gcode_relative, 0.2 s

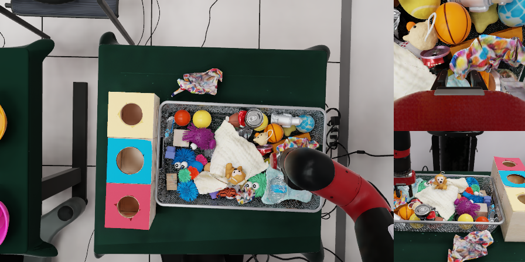R 571 -237 75, 0 0 -100, 1 -100 0, 36. Camera 675 33 1031, -1 -1 -100, -3 -100 1

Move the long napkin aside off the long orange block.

G91 G1 X0.3 Y-0.4 Z-1.6 A0.0 B0.0 C0.0 S36.6
